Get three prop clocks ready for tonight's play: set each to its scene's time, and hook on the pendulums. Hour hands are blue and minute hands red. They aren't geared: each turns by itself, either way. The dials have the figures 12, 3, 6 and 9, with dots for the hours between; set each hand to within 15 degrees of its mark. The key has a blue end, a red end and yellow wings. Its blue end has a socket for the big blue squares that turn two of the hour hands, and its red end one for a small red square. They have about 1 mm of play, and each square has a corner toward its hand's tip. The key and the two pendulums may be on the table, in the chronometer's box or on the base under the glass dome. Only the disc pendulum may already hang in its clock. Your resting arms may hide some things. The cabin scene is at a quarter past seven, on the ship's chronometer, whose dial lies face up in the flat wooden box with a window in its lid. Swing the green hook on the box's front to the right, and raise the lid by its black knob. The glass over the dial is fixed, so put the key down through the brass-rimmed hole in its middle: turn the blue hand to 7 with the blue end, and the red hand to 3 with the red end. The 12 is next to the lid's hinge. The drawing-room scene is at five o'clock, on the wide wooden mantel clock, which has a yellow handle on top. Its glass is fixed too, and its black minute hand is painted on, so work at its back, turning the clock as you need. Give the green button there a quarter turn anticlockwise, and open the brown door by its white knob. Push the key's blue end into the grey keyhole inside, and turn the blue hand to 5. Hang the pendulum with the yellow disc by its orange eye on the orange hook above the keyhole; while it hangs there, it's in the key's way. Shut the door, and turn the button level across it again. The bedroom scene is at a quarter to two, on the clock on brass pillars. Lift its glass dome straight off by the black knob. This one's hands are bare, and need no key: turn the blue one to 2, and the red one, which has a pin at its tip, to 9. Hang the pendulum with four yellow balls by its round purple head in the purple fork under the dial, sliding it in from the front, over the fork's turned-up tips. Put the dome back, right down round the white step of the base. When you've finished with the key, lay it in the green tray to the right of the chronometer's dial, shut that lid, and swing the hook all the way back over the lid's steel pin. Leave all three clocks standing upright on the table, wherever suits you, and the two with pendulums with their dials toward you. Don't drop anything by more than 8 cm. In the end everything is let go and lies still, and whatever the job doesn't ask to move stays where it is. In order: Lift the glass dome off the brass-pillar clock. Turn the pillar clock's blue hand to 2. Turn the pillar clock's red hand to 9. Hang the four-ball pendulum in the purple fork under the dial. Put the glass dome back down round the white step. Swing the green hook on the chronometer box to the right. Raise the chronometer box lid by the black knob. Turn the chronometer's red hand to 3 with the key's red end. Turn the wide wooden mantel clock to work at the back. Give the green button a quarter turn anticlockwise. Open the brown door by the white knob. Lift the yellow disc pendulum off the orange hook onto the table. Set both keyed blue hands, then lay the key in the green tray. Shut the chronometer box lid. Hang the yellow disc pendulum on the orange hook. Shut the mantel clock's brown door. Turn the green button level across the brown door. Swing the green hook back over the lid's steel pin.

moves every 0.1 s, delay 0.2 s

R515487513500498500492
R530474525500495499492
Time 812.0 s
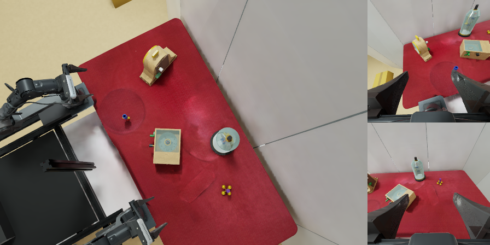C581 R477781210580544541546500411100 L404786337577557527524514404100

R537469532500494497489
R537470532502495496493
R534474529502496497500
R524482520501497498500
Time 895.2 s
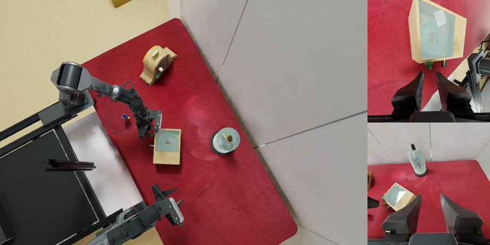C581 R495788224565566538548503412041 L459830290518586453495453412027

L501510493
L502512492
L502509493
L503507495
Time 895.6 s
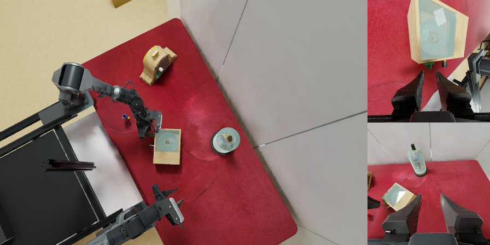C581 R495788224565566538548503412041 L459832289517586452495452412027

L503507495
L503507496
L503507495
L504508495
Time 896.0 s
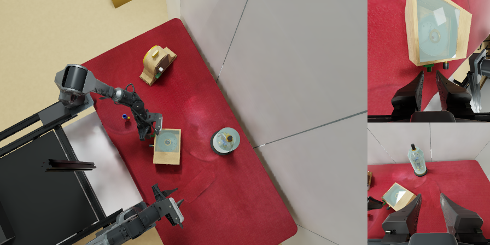C581 R495788224565566538548503412041 L459835287516586452496452412027

L504508495
L503505497
L503502498
L502500499
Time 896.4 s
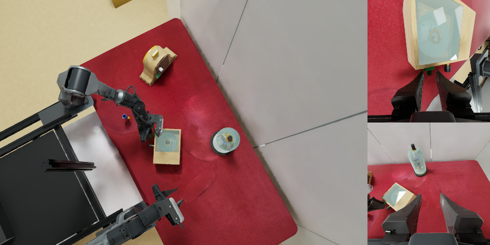C581 R495788224565566538548503412041 L460837286517586452496452412027

L502500499
hold
hold
hold
hold
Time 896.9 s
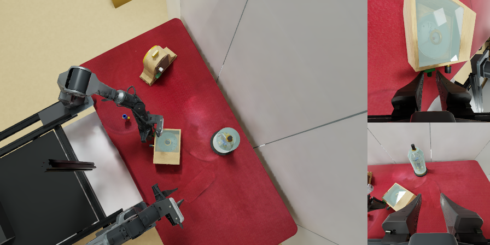C581 R495788224565566538548503412041 L460837286517586452495453412027

hold
L500500500501500499495
L500500500500500500495
L499500500500500500492
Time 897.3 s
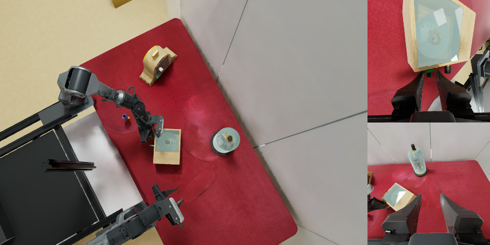C581 R495788224565566538548503412041 L460837285518586453495453412026

L499500500500500500492
L500500500500500500492
L499500500500500500493
L499500500500500500494
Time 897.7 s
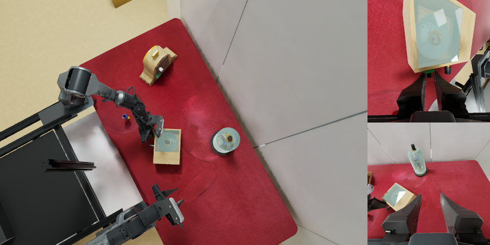C581 R495788224565566538548503412041 L461837285518587453495453412014

L499500500500500500495
L499499500500500500495
L499499500500500500495
L499500500500500500506
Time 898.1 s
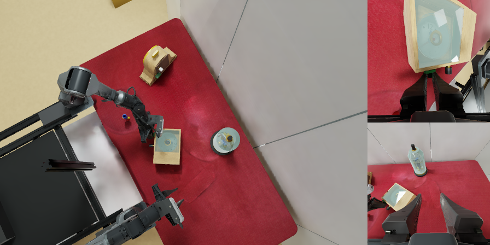C581 R495788224565566538548503412041 L461837286518587454495454412011

L499500500
hold
hold
hold
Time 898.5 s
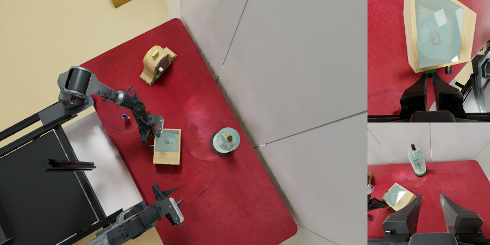C581 R495788224565566538548503412041 L461837286518587454495454412011

L499501500
L499503500
L500501499505500499500
L502499498511500498500
L501501497515500499500
L501504497517500499500
L500504497517500500500
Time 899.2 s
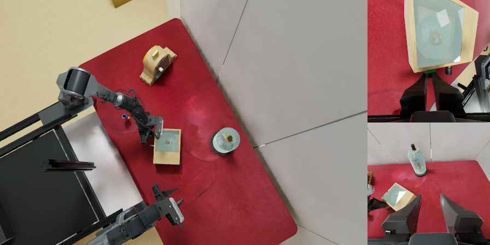C581 R495788224565566538548503412041 L461838285520589459495460409011

L500505498518501500500
L500505498518501500500
L501505498518501500500
L501505499518500500500
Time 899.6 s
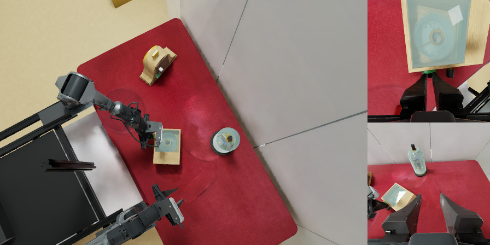C581 R495788224565566538548503412041 L461839285520595477495477403011

L501505499519500499500
L500504500513500500500
L500503500508500500500
L500503501503501500500
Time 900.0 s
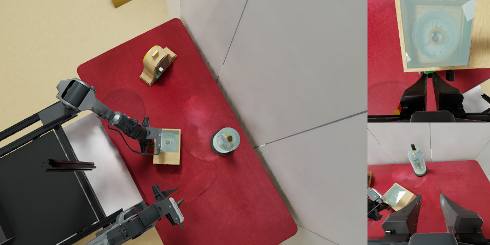C581 R495788224565566538548503412041 L461840284521598495495496400011

L501502501
L501502500502501500514
L500503500502501501509
L501502501
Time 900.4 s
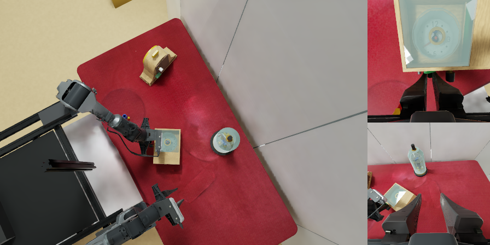C581 R495788224565566538548503412041 L460840284521598498494499400013

L502501501
L502500501
L502500501
L502500501
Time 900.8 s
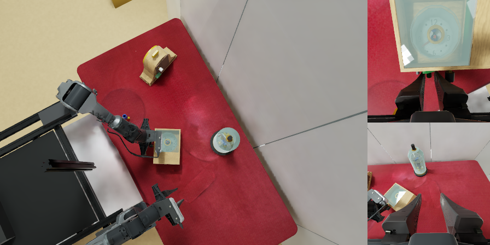C581 R495788224565566538548503412041 L460840284520598499493501400020

hold
hold
L498485500
L496470500499500499500
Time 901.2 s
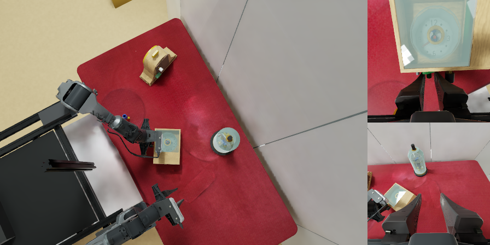C581 R495788224565566538548503412041 L460840284520598499493501400020

L493460500
L493455499
L495472490499500498508
L497488484499500499508
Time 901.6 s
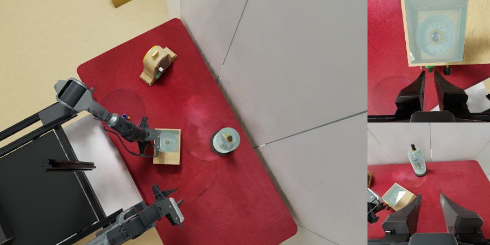C581 R495788224565566538548503412041 L460833285521598500494501400020

L499498482
L500501487
L499502490500500499509
L499502490500500499509
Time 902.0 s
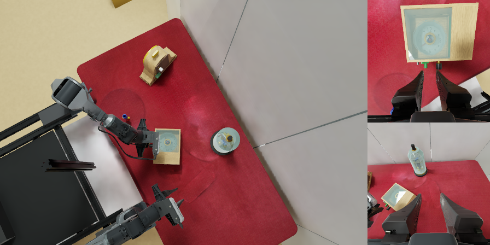C581 R495788224565566538548503412041 L459828280522598499494501400027

L500501489500500498505
L501501489
L501501489
L501501489
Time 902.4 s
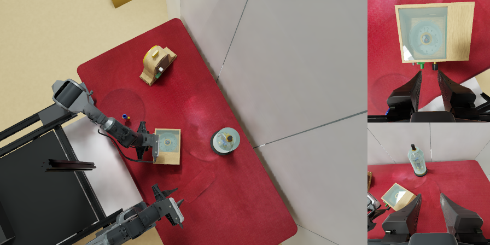C581 R495788224565566538548503412041 L459829278523597500494501400036

L500500492
L500500495
L499500497
L499500498
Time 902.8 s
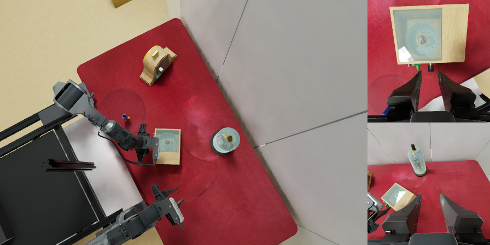C581 R495788224565566538548503412041 L459829276524597500494501400036

L499500498
L499500498
L499500498
hold
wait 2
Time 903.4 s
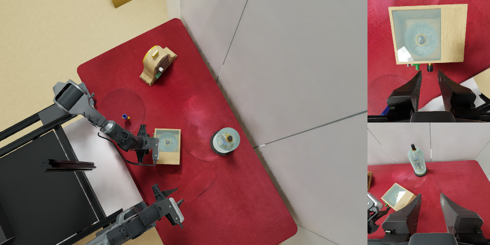C581 R495788224565566538548503412041 L459829275524597499494501400036

hold
L501506499
L501511499
L501513499500499500500
L502512498
L501509498
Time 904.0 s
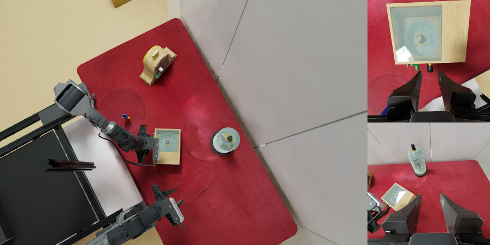C581 R495788224565566538548503412041 L459831275523597500494502400036

L501509499
L501509499
L502510500
L502511501
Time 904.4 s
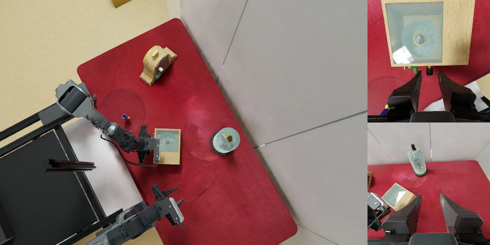C581 R495788224565566538548503412041 L460834275523597500495502400036

L502508501
L501505501
L501503502
L501502502
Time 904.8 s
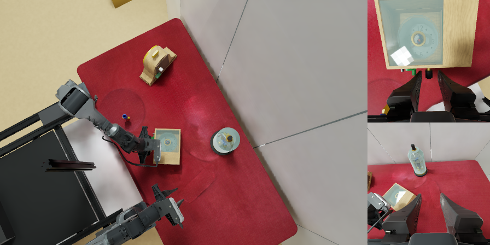C581 R495788224565566538548503412041 L460836274523597500494502400036

L501502502
L501502502
L500502501
hold
hold
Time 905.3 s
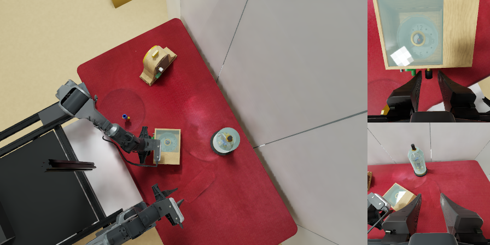C581 R495788224565566538548503412041 L460837274523597500494501400036

hold
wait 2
L500500500500499500495
L500500500500499500495
L500500500500500500492
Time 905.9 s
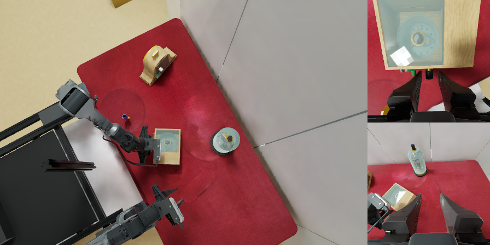C581 R495788224565566538548503412041 L460837275524597500494501400034

L500500500500500500492
L500500500500500500492
L500500500500500500492
L500500500500500500492
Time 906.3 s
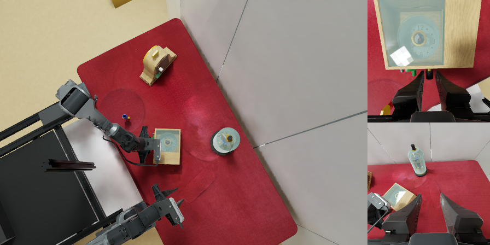C581 R495788224565566538548503412041 L460837275524597500495501400025

L500500500500500500492
L500500500500500500493
L500500499500500500494
L500500499500500500495
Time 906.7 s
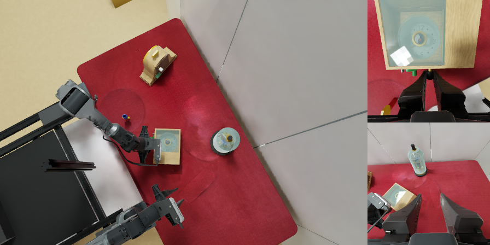C581 R495788224565566538548503412041 L460837275524597500495501400015

L500499499500500500495
L500499500500500500506
hold
hold
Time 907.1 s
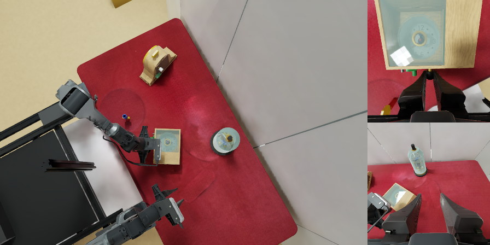C581 R495788224565566538548503412041 L460837275524597500495501400015

hold
L503486499499500500508
L505473499
L508464498499501501500
L511458497498500501500
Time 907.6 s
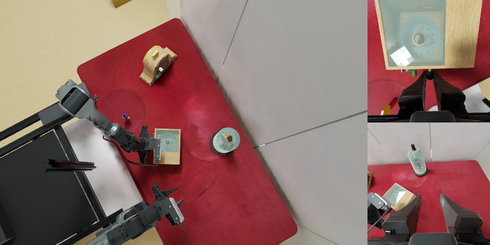C581 R495788224565566538548503412041 L460836275523597501495502400015

L513459497498500501500
L515462499498500501500
L518462498498500501500
L521462498
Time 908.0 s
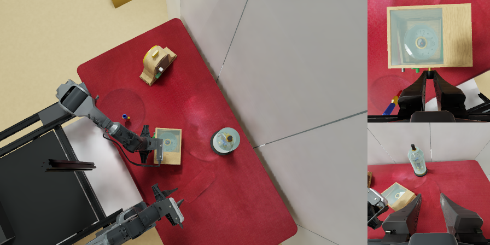C581 R495788224565566538548503412041 L462827275518598502495503400015

L524464498498500500500
L524467498499500501500
L518477498
L511485499
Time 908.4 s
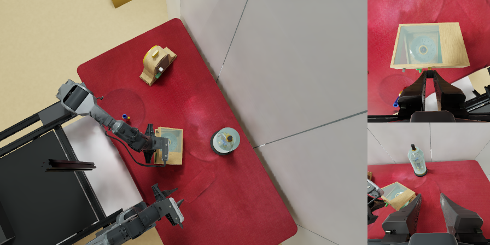C581 R495788224565566538548503412041 L468818274515599501495502400015

L506491499498501498514
L505492499498501497511
L504492499498500498505
L503493498
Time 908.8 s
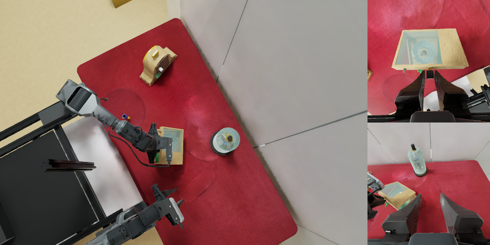C581 R495788224565566538548503412041 L471815274514599501495502400024

L503493498
L501495499
L500497499
hold
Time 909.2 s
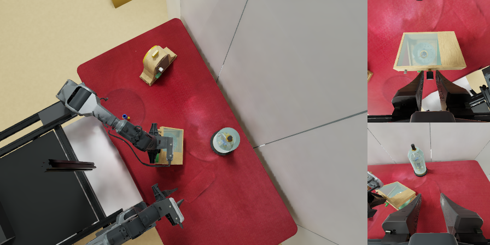C581 R495788224565566538548503412041 L472814274516599501495501400026

L492503499499500497500
L486505499499500494500
L481511500499500493500
L479514498500500493500
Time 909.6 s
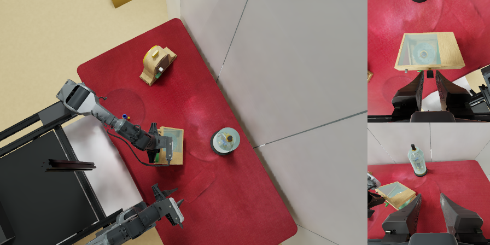C581 R495788224565566538548503412041 L471814274518598499495500400026

L490522499501500496500
L501527500
L508529501
L510532501
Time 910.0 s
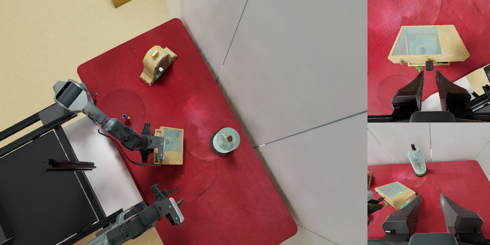C581 R495788224565566538548503412041 L466817274524597498495499400026

L513512502502500499500
L517490503502500498500
L523479502502500496500
L526480502502500497500
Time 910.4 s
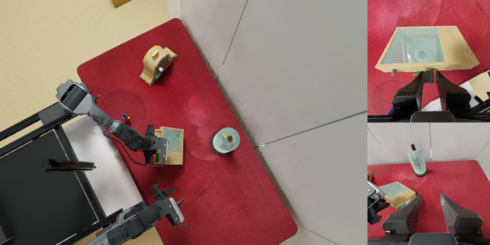C581 R495788224565566538548503412041 L469822273526597498495499400026

L531483502502500496500
L535485502502500495500
L537488502502500495500
L539492502502501494500
